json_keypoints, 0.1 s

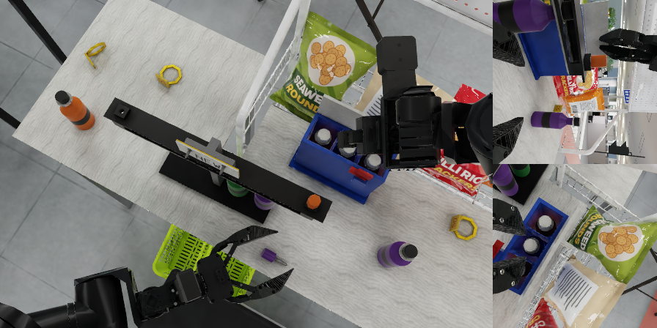R 520 -32 219, 22 15 -96, 50 -86 -3, 32. L 304 -6 109, 75 -65 -12, -65 -76 0, 73. Camera 208 27 975, 23 12 -96, 46 -89 0
{"right": {"points": [494.1, -50.3, 334.8, 506.9, -9.2, 219.8, 533.0, -54.4, 218.4]}, "left": {"points": [213.9, 72.0, 124.2, 273.9, -40.8, 109.2, 334.4, 29.5, 109.2]}}

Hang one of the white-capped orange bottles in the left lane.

{"right": {"points": [491.8, -46.4, 314.5, 507.4, -5.4, 199.8, 534.9, -50.3, 199.5]}, "left": {"points": [214.0, 72.2, 124.2, 273.7, -40.9, 109.3, 334.7, 29.8, 109.3]}}
